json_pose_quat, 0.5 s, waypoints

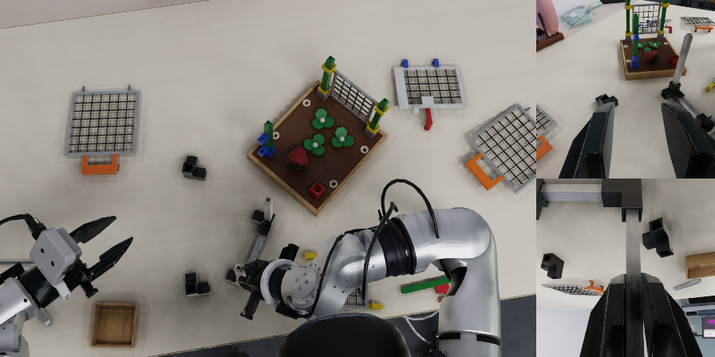R 194 87 98, 26 52 -81, -89 45 0, 10. L 253 248 174, 58 -76 -28, -80 -60 0, 33. Camera 81 62 938, 29 -2 -96, -8 -100 0
{"right": {"position": [0.194, 0.087, 0.098], "rotation": [0.262, -0.498, 0.811, 0.161], "gripper": 0.010}, "left": {"position": [0.253, 0.248, 0.174], "rotation": [0.265, 0.717, -0.358, 0.536], "gripper": 0.033}}

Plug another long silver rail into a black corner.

{"right": {"position": [0.193, 0.087, 0.088], "rotation": [0.259, -0.499, 0.811, 0.159], "gripper": 0.000}, "left": {"position": [0.253, 0.248, 0.175], "gripper": 0.034}}
